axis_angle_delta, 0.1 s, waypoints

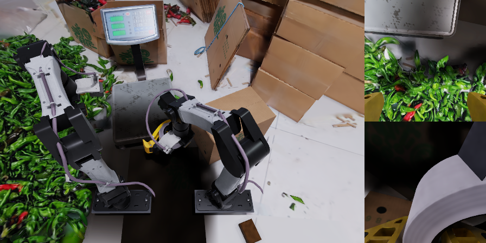R 222 -26 160, 7 3 -100, 68 73 7, 26. L 281 311 330, 18 -10 -98, -95 -26 -15, 77. Camera -190 -34 934, 54 0 -84, 0 -100 0

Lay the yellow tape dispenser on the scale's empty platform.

right position: 11.0 5.0 2.0; rotation: -0.59 0.72 -0.37 5.5; gripper: 0.8
left position: 0.0 0.0 0.0; rotation: 0.64 0.09 0.76 0.4; gripper: 7.6
